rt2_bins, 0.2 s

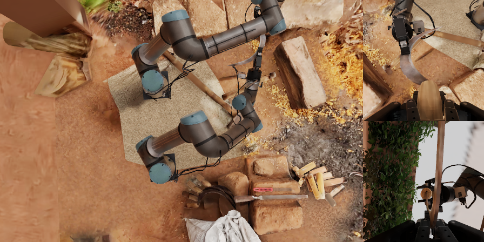R 581 366 341, 19 87 46, -13 -44 89, 4. L 585 489 386, -16 -31 -94, -88 48 -1, 38. Camera 137 36 2050, 0 -1 -100, 100 -8 0

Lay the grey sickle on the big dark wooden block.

0 128 128 128 128 128 128 255 129 128 129 127 126 128 255
